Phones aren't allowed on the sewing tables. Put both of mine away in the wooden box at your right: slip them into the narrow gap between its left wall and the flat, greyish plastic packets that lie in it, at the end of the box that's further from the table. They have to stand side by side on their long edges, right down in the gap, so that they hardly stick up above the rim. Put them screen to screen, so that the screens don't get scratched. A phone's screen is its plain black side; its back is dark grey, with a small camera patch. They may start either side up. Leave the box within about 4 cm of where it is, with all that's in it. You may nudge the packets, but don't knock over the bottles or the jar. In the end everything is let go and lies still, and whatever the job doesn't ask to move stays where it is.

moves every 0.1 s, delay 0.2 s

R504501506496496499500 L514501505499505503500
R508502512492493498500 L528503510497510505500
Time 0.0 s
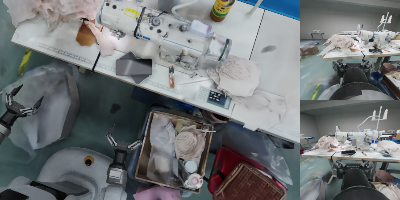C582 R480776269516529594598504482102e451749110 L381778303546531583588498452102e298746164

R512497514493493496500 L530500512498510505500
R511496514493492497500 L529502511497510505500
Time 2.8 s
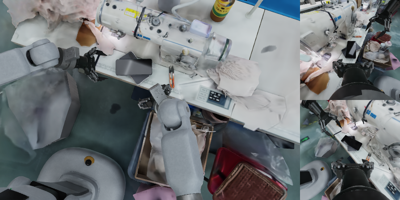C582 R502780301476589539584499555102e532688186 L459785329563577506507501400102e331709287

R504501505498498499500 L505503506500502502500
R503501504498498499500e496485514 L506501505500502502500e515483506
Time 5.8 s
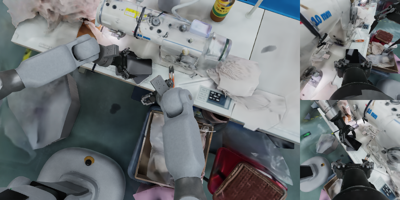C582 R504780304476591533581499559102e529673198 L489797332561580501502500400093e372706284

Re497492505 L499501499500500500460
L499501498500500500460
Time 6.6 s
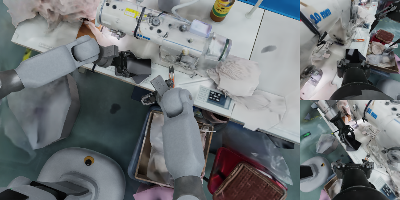C582 R504780304476591533581500559102e528671198 L487797331560580501503500400076e369705285

Re495487507 L474483499500503500490
R497502506 L473491497500506500490
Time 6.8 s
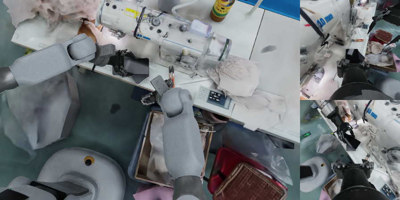C582 R504780304476591534581500558102e528670199 L482792332560580500501499400076e364703288

R491505513 L471496494500511499490
R488506516 L465499500501510500490
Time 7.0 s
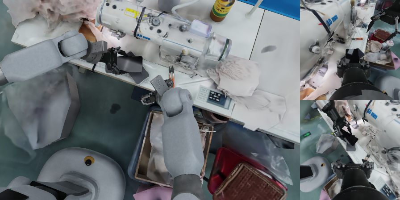C582 R504780304477591533581499559102e527669201 L477790331560580497497499400076e358701289

R488506516 L464499502501509500490
R489506516e487495523 L468498498500510499490
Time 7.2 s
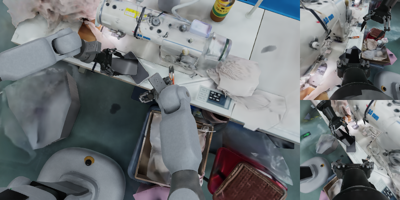C582 R501782308476591533581499559102e525669204 L469791331560580493490499401076e353700290

R489506515e486493523 L469499499500509500490
R497504509 L480498501501506500490
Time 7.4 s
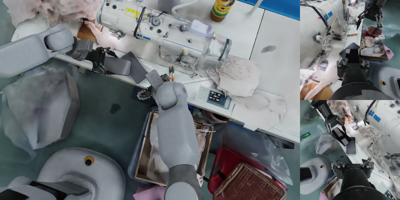C582 R498783311476591533581500559102e524669208 L462791330559580488482499402076e348698291

R498502508 L485497500501505500490
R497503508 L485497498500505500490
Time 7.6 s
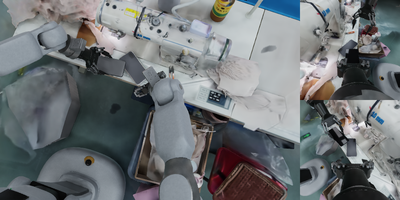C582 R496784313476591533581500559102e522669211 L457791331558580486478499402076e345698291

R495503508 L484498501500504500490
R497502507e490492513 L487498502501504499490
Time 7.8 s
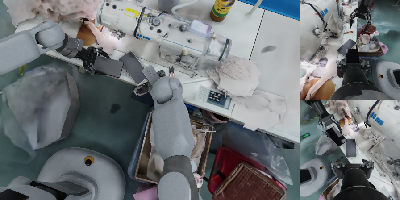C582 R496784314476591533581500559102e521669212 L454791330558580484474499403076e344697291

R498501506e490490513 L491498501501503499490
R501501504 L491498502500502500490
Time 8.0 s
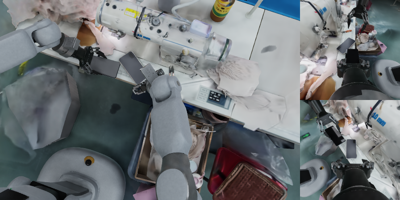C582 R494785316475591533581500559102e520669215 L451791330558580482471499404076e342697291

R501500505 L493498500
R500500505 L494498502501502500490
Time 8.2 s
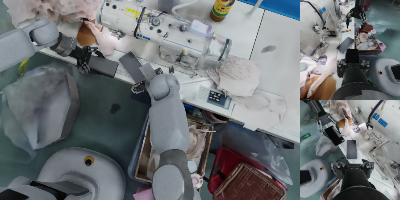C582 R494785316476591533581500559102e518668216 L449791329557580481470499405076e341696291

R499501504 L493498502
R500501504e492493509 L494498501501502499490
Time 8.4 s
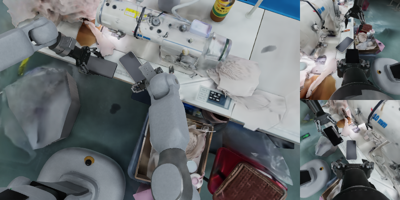C582 R494785317476591533581500559102e518668217 L448791330557580480468499405076e341696291

R500500503e493492508 L496498502
R503499502 L499498501
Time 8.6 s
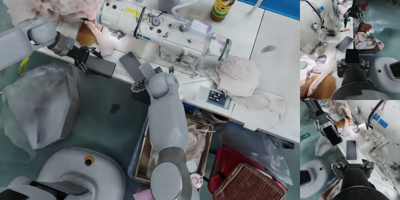C582 R493786317475591533581500559102e517667218 L446791330557580480467500405076e340696291

R504498501 L501498501
R503498501 L501498501
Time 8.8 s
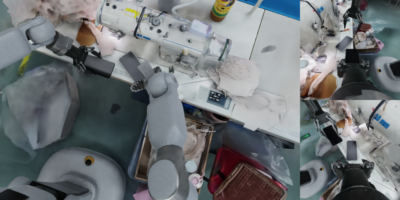C582 R493786318476591533581500559102e516667219 L446791330557580480467500406076e339696291

R503498501 L501498501
R503499501 L501498501
L501498501
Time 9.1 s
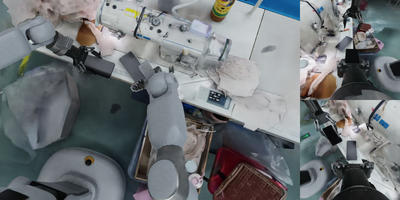C582 R493786318476591533581500559102e516666219 L446791330557580480467500406076e339696291

hold
hold
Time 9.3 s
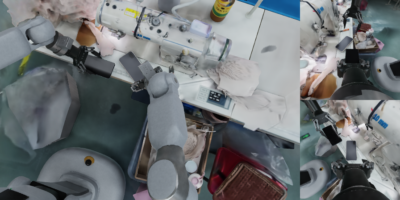C582 R493786318476591533581500559102e516666219 L446791330557580480467500406076e339696291

hold
hold
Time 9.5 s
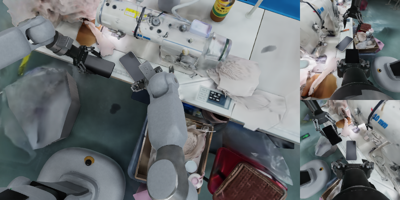C582 R494786318476591533581500559102e516666220 L446791330557580480467500406076e339696291

hold
R492506511499500500489
R483512522499500501489
R480514522500499501492
R483516522 L507508497
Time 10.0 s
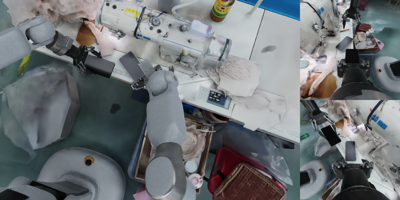C582 R491788322476591533581500559094e513668223 L446791330557580480467500406076e339696291

R483518524 L513517495
R485515518 L511516494
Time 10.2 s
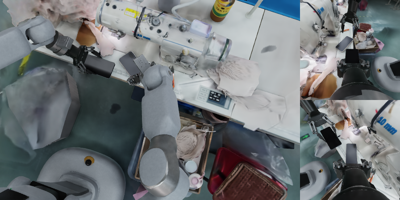C582 R488791326476591533581500559093e510671228 L447791330557580481467501406076e341697291

R489517513 L504515499
R491522513 L502516503
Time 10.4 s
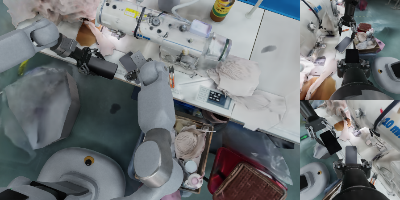C582 R484794330476591533581500559093e507675231 L450795327557580479466500406076e343698291

R490521510 L500517501
R493517506 L499515500
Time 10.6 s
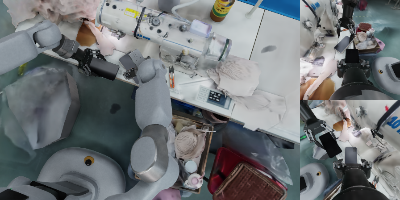C582 R483798333476591533581500559093e505678234 L451797328557579480467501406076e344700291

R497509504 L498510502
R497506502 L499508501
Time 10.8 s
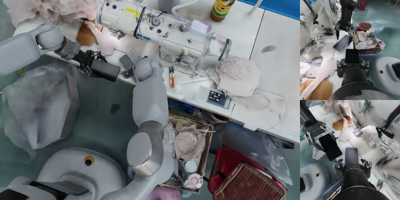C582 R482801335476591533581500559093e503681236 L451800328557579480466500406076e345702290

R498502501500500500460 L499505501500500501522
R498501500500500500460 L499503501500500501522
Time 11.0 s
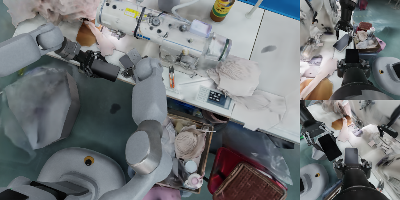C582 R482802335476591533581500559093e502682236 L451801328557579480467500406076e346702290

R498501499499500501460 L498502500499500501519
R498501499499500501460 L497503500499500501507
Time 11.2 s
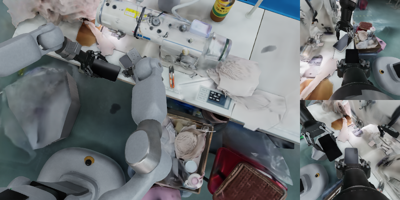C582 R482803335476591533581499559077e502683236 L451802328557580480467500406090e346702290

R499500500500500500460 L498503500
R499500499500500500460 L498502499
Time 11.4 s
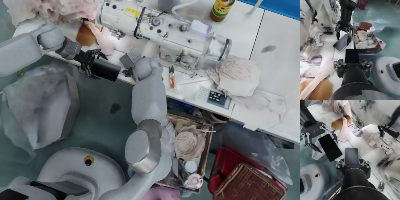C582 R481803335476591533581500559078e502683236 L451802329557580480467500406096e347702290

R498501499 L499502499
hold
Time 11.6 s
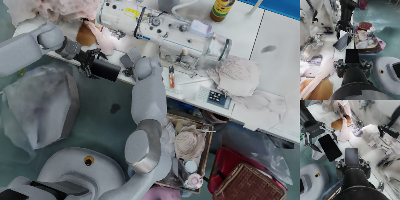C582 R481803335476591533581500559078e502683237 L451802329557580480467500406096e347702290

R499494496 L489490502
R499488494 L479478504
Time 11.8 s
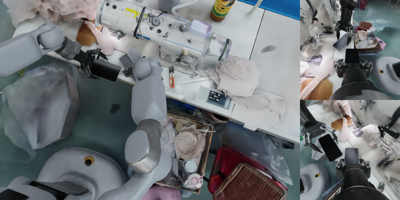C582 R481803335476591533581500559078e502682236 L451802328557580479467499406096e346702290

R499484494 L475472506
R497480491501499500490 L475477500e466489500
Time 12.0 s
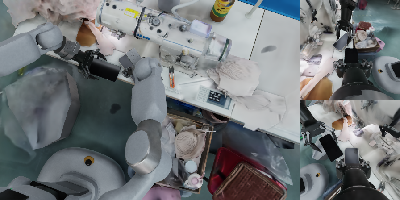C582 R480801333476592532581501559078e503681236 L446799330557580480467499406096e342700291

R494477486501498500490 L472481494e464492498
R493475483500497500490 L471482494
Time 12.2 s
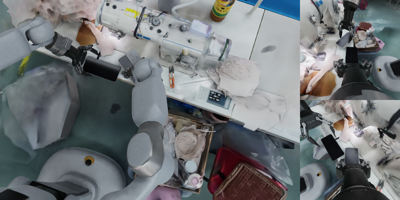C582 R480798332476591532580500559078e505678234 L441794330556580480467500406096e336697291

R489483490500493500490e499480497 L471482493
R485492496500489500490e491488506 L471483493
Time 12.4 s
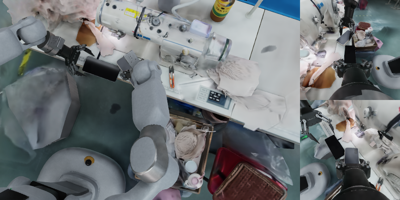C582 R478793328475591532579500561078e506673232 L434791330556580480467499406096e329695290

R483497499500487499490 L469485493
R491497502501492499490 L481491494
